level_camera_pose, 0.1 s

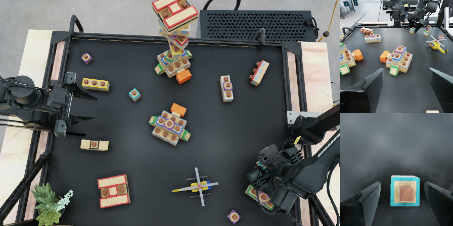R 325 936 88, -18 94 29, 85 1 53, 56. L -236 757 235, 94 33 -6, -6 -1 -100, 57. Camera 959, 0 96 28, 100 0 0
R581734272482594529585501553056 L441689309594533494494499400057

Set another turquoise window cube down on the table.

R582735272482594529585500553057 L441689309594533493493499400058
